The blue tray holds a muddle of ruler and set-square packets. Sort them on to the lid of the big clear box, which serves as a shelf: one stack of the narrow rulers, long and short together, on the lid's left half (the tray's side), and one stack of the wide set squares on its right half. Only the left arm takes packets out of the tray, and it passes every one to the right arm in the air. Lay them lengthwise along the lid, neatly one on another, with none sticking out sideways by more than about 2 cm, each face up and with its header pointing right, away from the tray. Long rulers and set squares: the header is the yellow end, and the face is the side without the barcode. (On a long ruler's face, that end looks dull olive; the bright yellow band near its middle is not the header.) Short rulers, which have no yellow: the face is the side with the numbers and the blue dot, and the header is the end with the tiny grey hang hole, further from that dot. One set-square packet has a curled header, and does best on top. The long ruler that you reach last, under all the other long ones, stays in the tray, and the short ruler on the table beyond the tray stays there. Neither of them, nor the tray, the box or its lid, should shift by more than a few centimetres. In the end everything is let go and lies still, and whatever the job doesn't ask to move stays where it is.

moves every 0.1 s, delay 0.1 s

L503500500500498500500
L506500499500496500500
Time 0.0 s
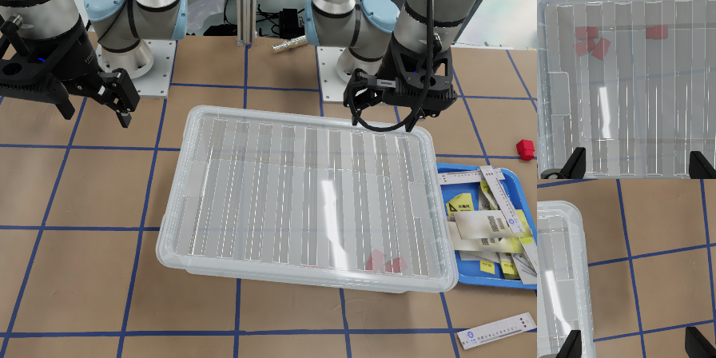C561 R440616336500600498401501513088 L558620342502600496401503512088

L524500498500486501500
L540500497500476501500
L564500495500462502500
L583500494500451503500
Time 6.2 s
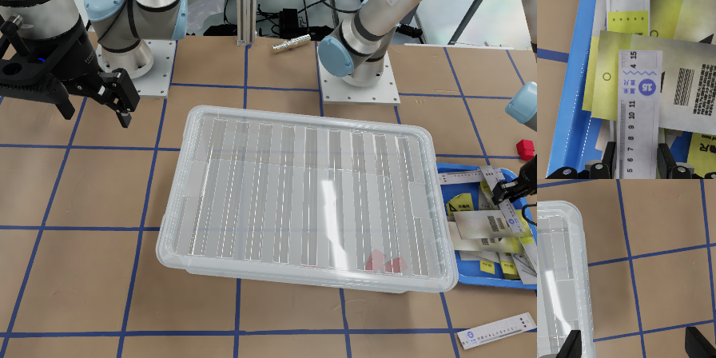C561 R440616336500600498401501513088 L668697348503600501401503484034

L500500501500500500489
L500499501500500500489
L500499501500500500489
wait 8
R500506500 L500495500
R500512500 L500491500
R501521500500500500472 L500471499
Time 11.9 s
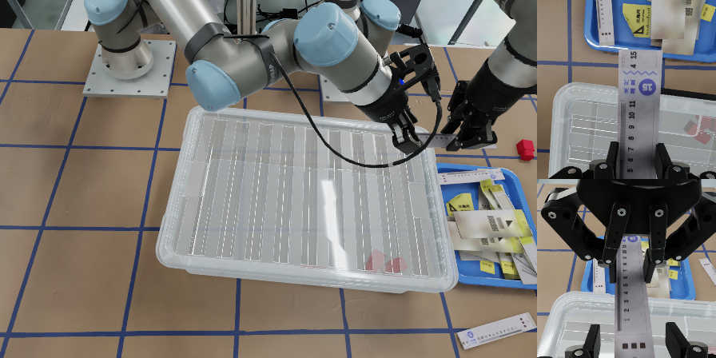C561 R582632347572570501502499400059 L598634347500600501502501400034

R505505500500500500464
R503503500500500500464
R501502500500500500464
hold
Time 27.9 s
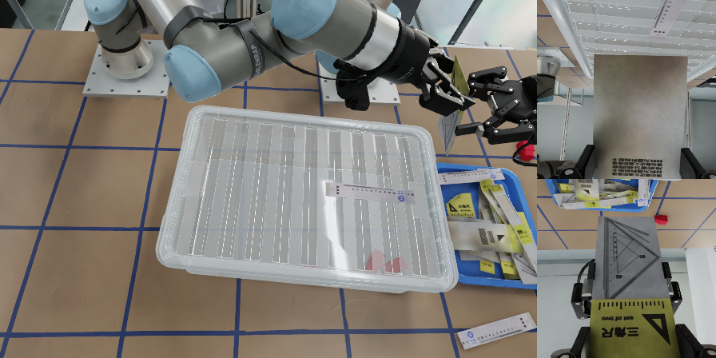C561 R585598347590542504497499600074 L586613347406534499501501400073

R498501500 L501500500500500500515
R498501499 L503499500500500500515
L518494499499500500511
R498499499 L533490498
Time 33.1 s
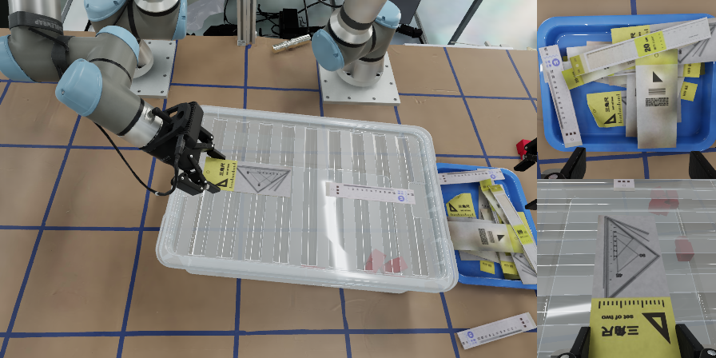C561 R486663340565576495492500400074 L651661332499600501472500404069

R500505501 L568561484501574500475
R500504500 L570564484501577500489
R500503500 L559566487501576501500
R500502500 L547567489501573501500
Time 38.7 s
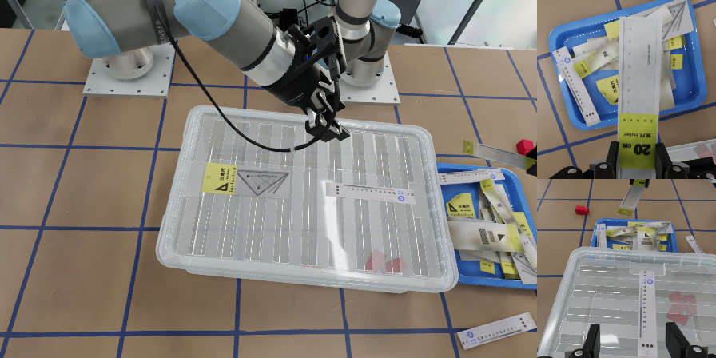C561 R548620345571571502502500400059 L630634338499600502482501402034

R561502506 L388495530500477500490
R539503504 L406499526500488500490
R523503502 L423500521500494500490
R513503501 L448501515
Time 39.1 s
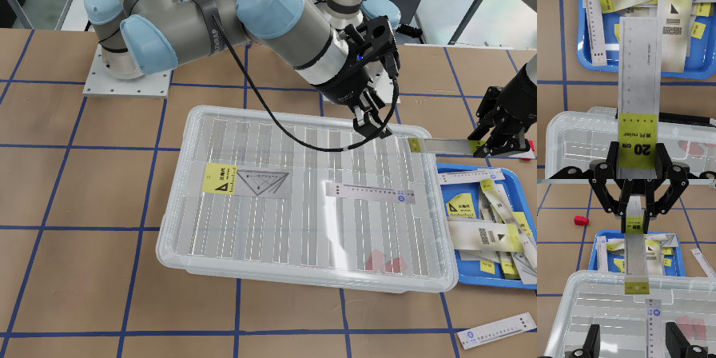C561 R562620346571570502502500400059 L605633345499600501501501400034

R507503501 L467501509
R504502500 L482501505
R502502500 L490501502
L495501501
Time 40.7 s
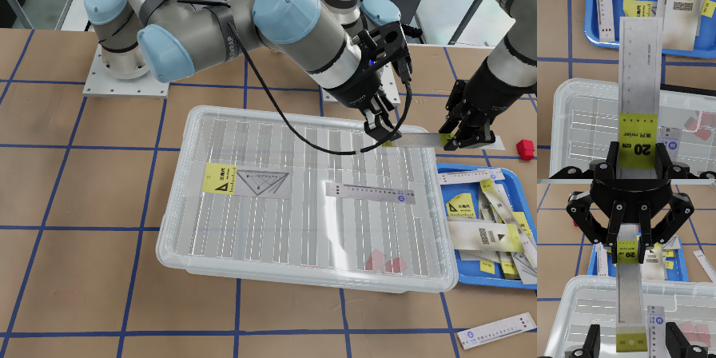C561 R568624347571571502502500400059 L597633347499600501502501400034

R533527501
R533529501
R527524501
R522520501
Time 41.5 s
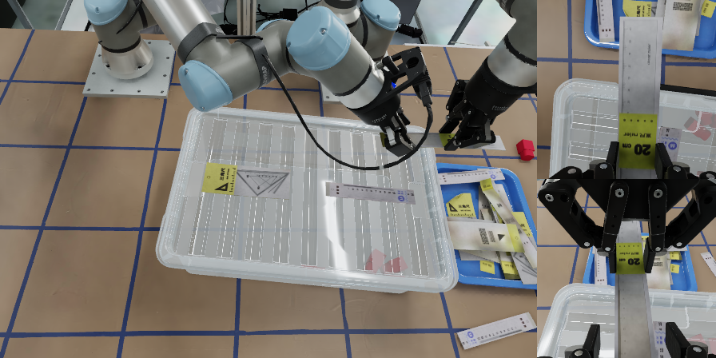C561 R578633347571570502502500400059 L597633347499600501502501400034

R503502500499500499463
hold
R500501501500500500473
R499500501500500500487
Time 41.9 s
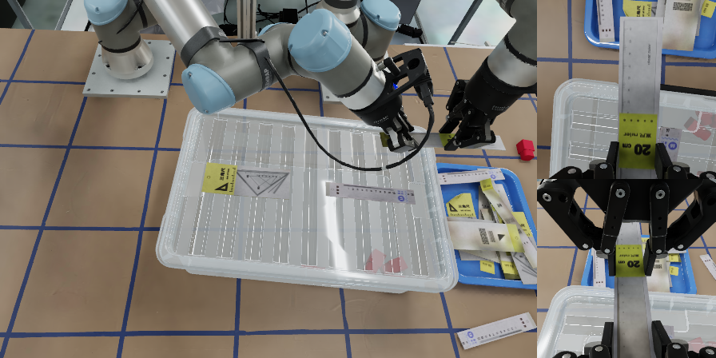C561 R579633347572570501502499400034 L597633347499600501502501400034

R499500501501500500489
R499500501501500501489
R499500501501500501489
L500500500500500500522
L500500500500500500522
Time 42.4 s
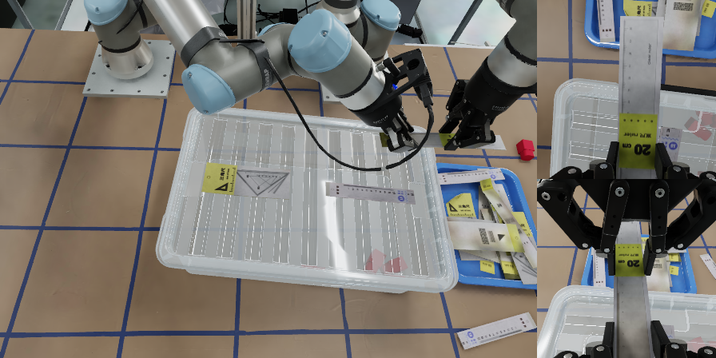C561 R579633347571570501502500400034 L596633347499600502502502400034

L501499500500500500522
L501498500500500500522
L503491499500500500516
R498499499500501500490 L505485499
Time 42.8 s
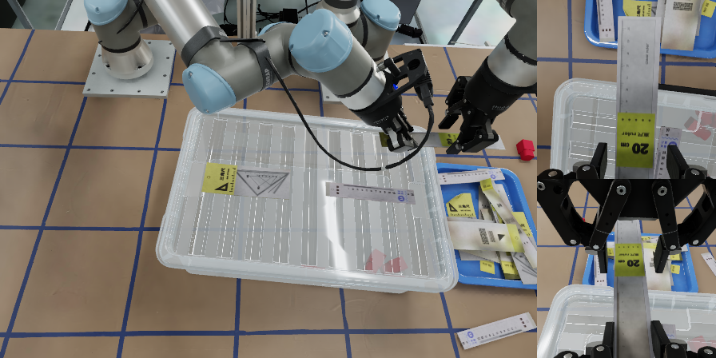C561 R579634347571570502502500400034 L597632347499600501502501400056

R489507494499505501490 L520479494
R480515490499509502490 L535476490
R466526485499509502490 L555485485499500499531
R455534480499508502490 L569496481499500499531
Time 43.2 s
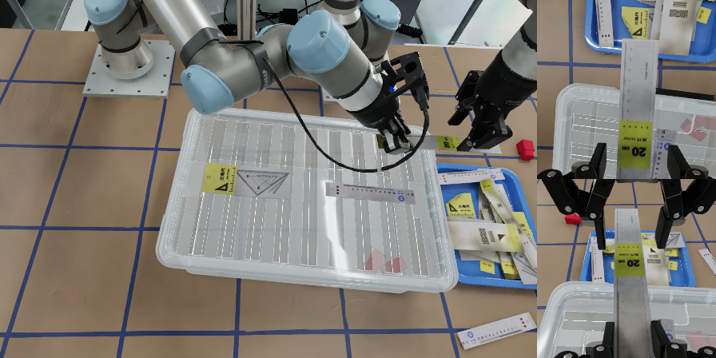C561 R576636346570571498498500400034 L602628346499600501502501400056

R448541478499506501490 L579517479499500499531
R443545476500504501490 L585536477499500499531
R442546476 L588551477500500499520
R442546476 L589561477500500500506
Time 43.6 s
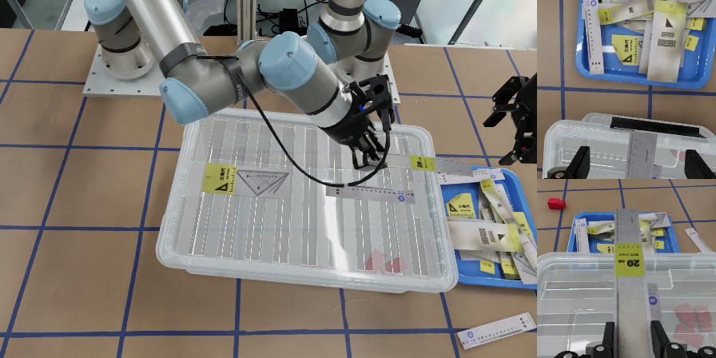C561 R562648339569572495493500400034 L623634339500600500502500400087

R452537481 L577566481
R463529485 L566568484
R476518491 L545558490
R486510495 L528547494
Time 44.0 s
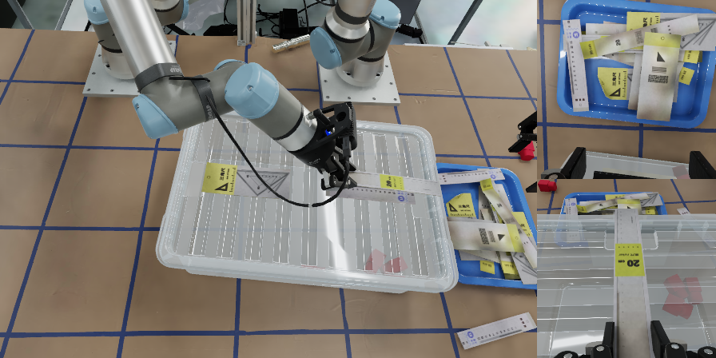C561 R553656336569572495493500400034 L639647335500600500502500400087

R492504497 L515532497
R496501499 L508520499
R498500499 L504511500
L502506501
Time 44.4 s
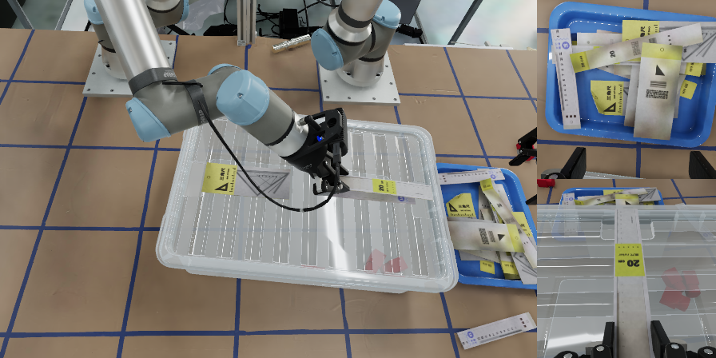C561 R551657335569572495492500400034 L643654334500600500502500400087

L501504501
L500503501
L500503501
hold
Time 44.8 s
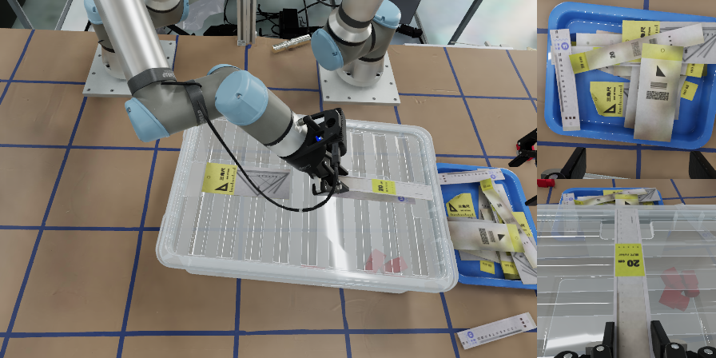C561 R551657335569572494492500400034 L643655335500600500502500400087

hold
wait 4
R500501500 L501499498500498499500
R500503500 L501499496500497499500
R500506500 L503499490500488499500
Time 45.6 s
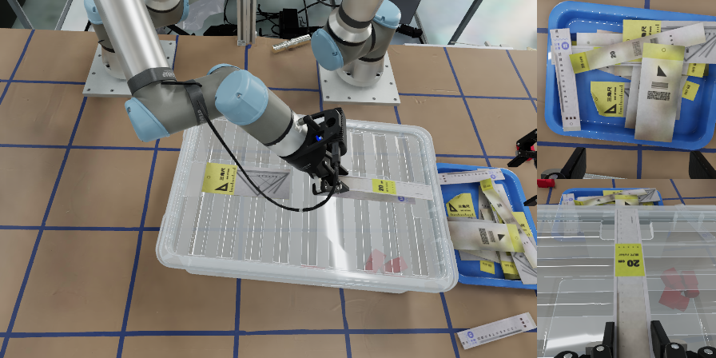C561 R551657335569572494492499400034 L643655334500600500503500400087

R500510500 L505499483500481499500
R500513500 L507499478500465499500
R500516501 L508499476500451499500
R500515501 L509499474500436499500
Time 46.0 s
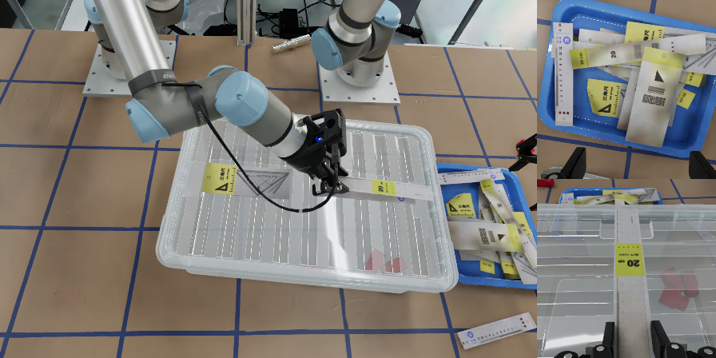C561 R551658335569572494492499400034 L644655330501600500529500404087

R500513501 L509499474499425499500
R500510501 L507499478499418499500
R500508501 L505500482499414499500
R500507501500499500522 L503500488498412499500
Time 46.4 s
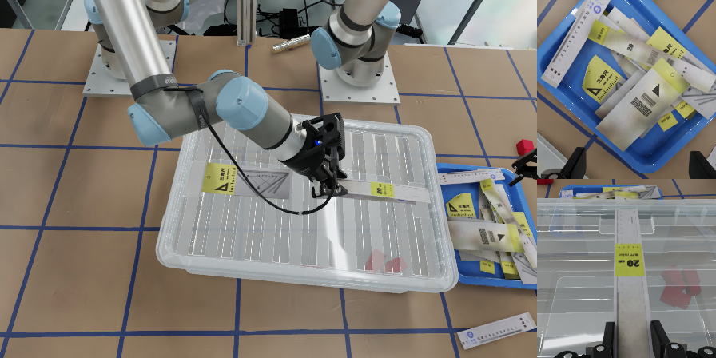C561 R551660335569572494492499400034 L646655325501600500575499434087

R499506500500499500522 L502500493498410499500
R499505500500499500522 L501508496498408498500
R499504500500500500522 L501515497498407498500
R499504500500500500518 L501532499498405498500
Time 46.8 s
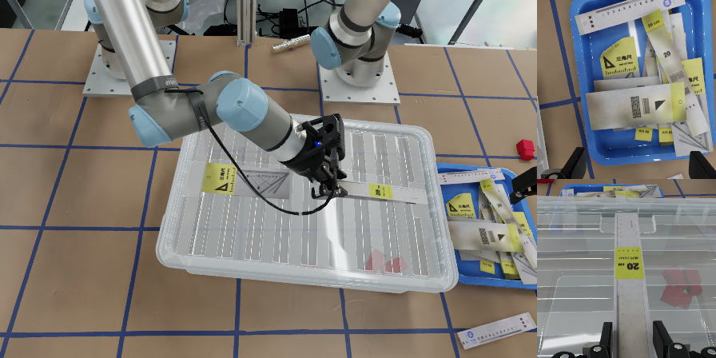C561 R551661335569572494493499400053 L647656323502600500600498499087

R499503500 L500548500498404499500
R499503500 L500561500497403499500
R499502500 L500570500497403499500
L499576500497409499500
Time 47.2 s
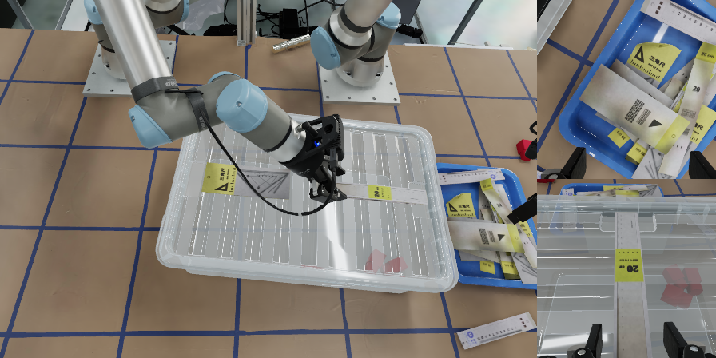C561 R551661335569572494493499400056 L647665323503600500577497564087

L499580500497415499500
L499580500497430499500
L499577501498445499500
L499561501499464499500
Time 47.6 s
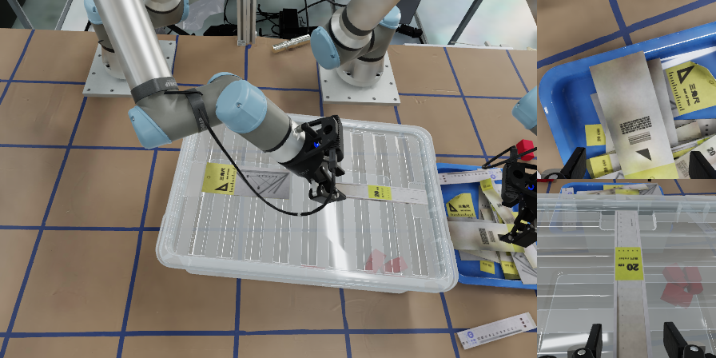C561 R551662335569572494493499400056 L647684323504600500522499597087

L499546501499479499500
L499529501500489500500
L499517500500495500500
L499509500
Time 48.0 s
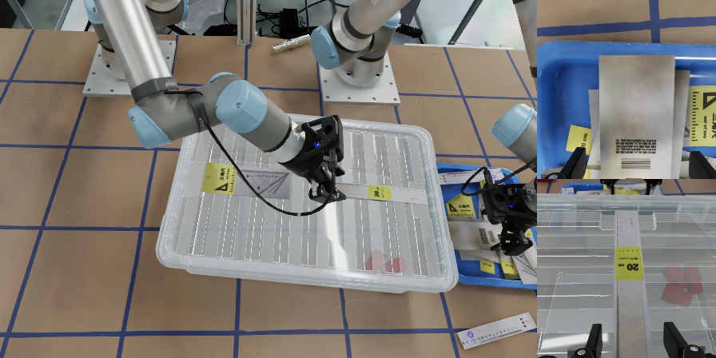C561 R551662335569572494493499400056 L647694323504600500505499600087

L499505500
L499502500
L500501500
hold
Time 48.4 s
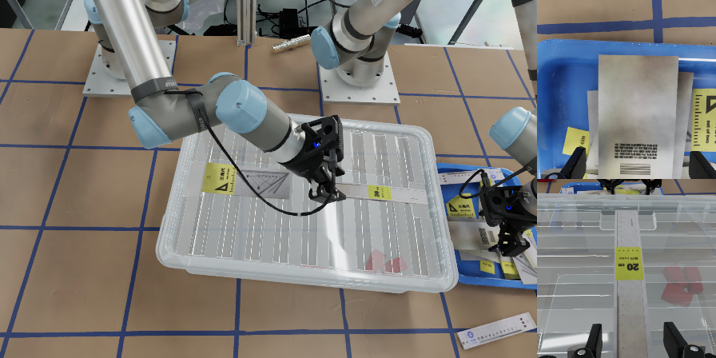C561 R551662335569572495493499400056 L647695323504600500504499600087

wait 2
R500498500 L500502499
R500496500 L500504499
R500489500 L500508499
R500482500 L500512500499499500500
R496475500 L500515500
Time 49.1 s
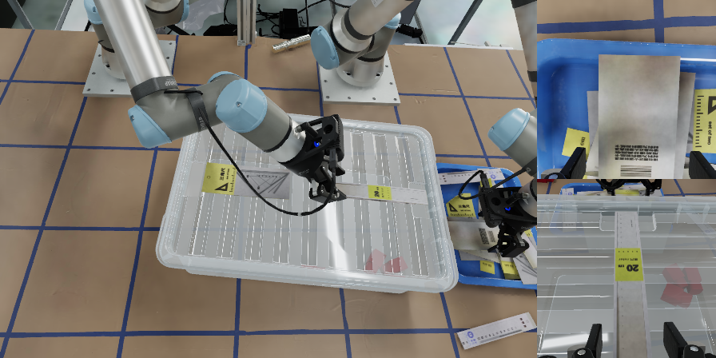C561 R551660335569572495493499400056 L647697323504600500504500600087

R492470501 L500517500
R488468501 L501516500
R484466501 L501513500
R482466501 L501509500
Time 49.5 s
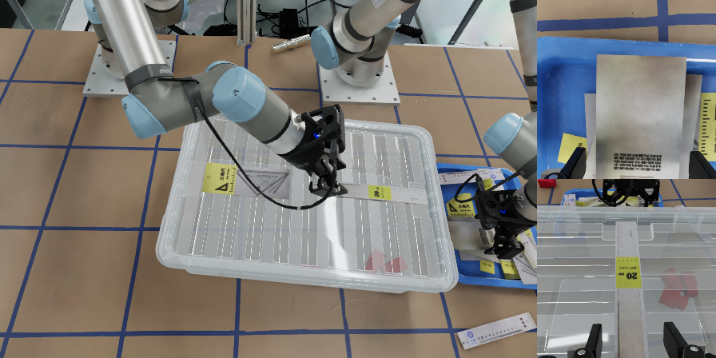C561 R549653335569572495493499400056 L647700323504600500503500600087

R481467501 L501506500
R484473501 L500503500500500500474
R486480501 L500502500500500500474
R491487501 L500501500500500500474
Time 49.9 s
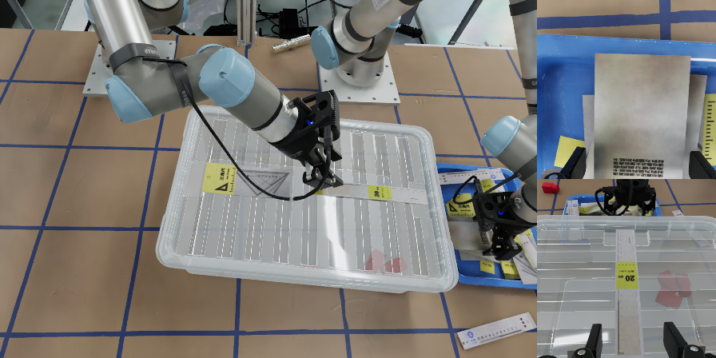C561 R544645336569572494493499400056 L647702323504600500503500600082

R494493500
R497497500 L500499501500500500486
R498499500 L500499501500500500489
L500499501500500500489
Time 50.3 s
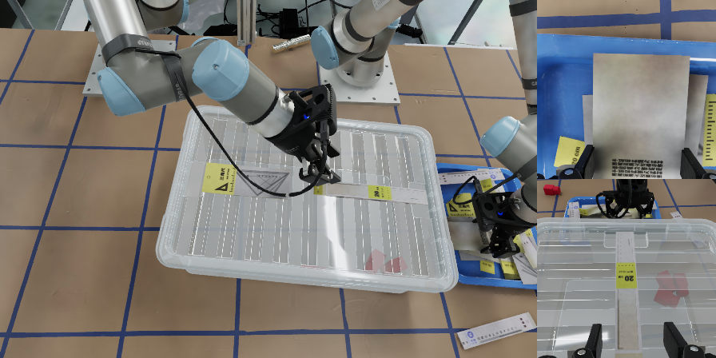C561 R543644336569572494493499400056 L647702323504600500503500600073

L500499501500500500489
R499496500 L500496501
R499491500 L500493501
R500472501500500500531 L500477501
R501453500500500500531 L500460500
R504433501503503499531 L500434499500501500490
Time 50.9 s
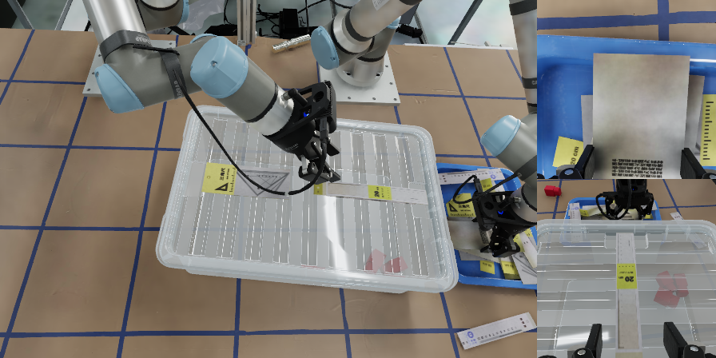C561 R543640336569572495493499400056 L647700324504600500503500600073

R506420502506506498531 L500414499
R511411504516515496522 L497399500500506503490
R516406507524522494508 L495390502500511505490
R520404509536533492500 L486385505499524510490
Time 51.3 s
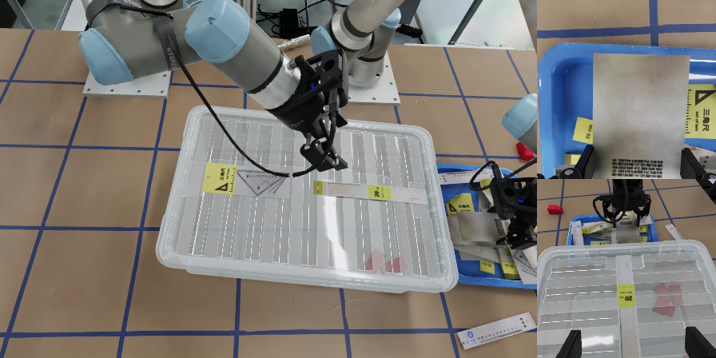C561 R545621336570571495485507401087 L647680323503600500506500600073

R524404510546542490500 L479382508498535514490
R527415511555548489500 L467381513494549519490
R528427511562552488500 L458380516491561524490
R529449512566553487500 L450381520485569527490
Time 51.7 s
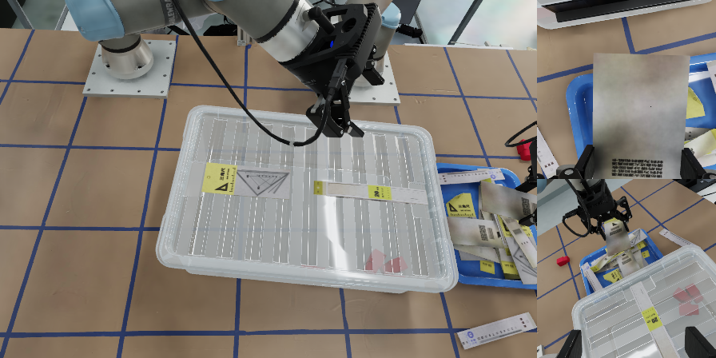C561 R551598338575566496452550428087 L640649326486599499543506590073

R530467512570554487500 L445382522481574529490
R531482512573554487500 L441395523474576530490
R532491511577554487500 L439408524469577531490
R533496512580554488500 L438431524462576531490
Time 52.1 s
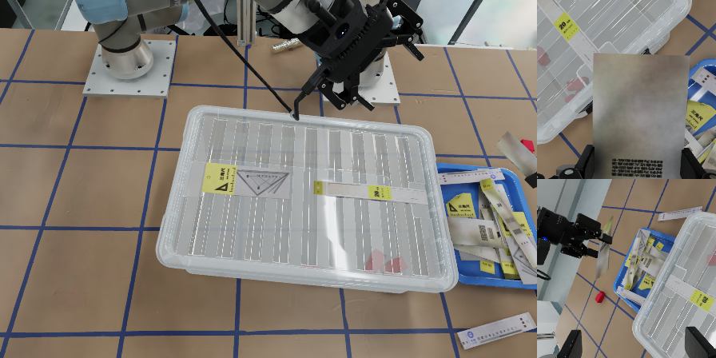C561 R557591341580560498441579484087 L627625331462592499581534548073

R534499512584554488500 L437450524456576532490
R535501513588554488500 L435466525449574533490
R536502513592554488500 L434477525443573534490
R535502513593552489500 L432484526436571534490
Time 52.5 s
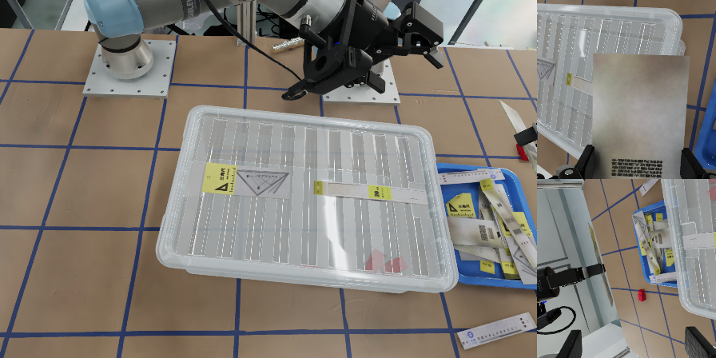C561 R563590343585553499453575546087 L614617335440580498580559489073

R535502513594550489500 L430488527430569536490
R532502512588545490500 L428490528423566536490
R530502511582540491500 L427491528418562537490
R524502509568533493500 L429492527417556536490
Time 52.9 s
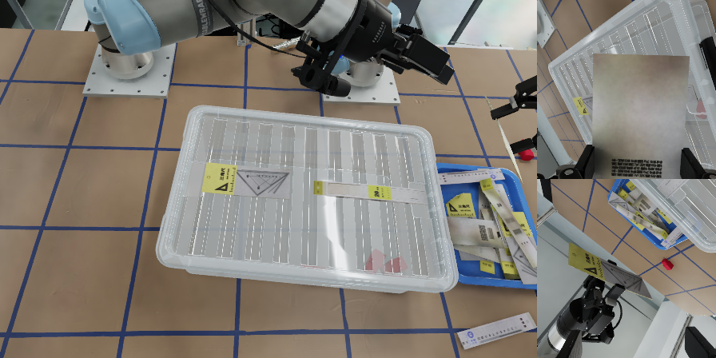C561 R569590345588547501479538590087 L602615340423564498550559437073

R519503508554525494500 L431492526417550535490
R514503505537517496500 L439493523424541531490
R509503503522510498500 L447493520432533528490
R505503502511505499500 L458494516445525522490
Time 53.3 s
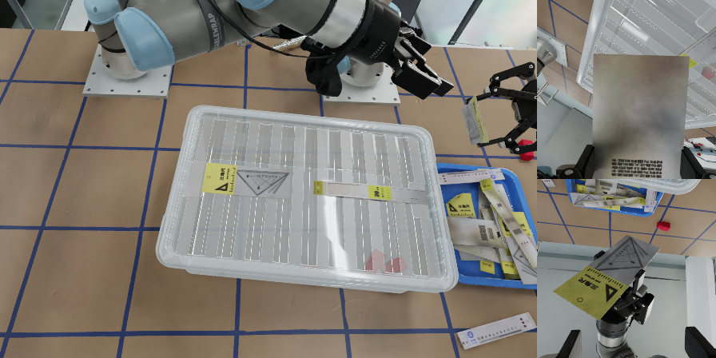C561 R572590346590543502496503600087 L591615344411545498516529406073

R503503501505502500500 L469495512458517517490
R502503501 L479495508472510511490
R502503501 L488496505484505506490
R501502500 L494497503492502503490
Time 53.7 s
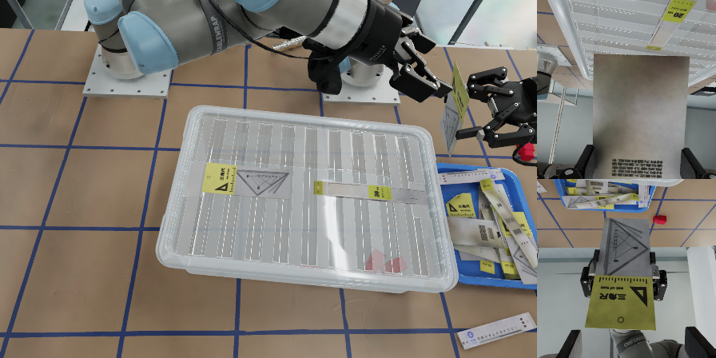C561 R573591347591542502498500600087 L585614346406534497504502400073

L497498502496501501490
L498498501
L499498501
hold
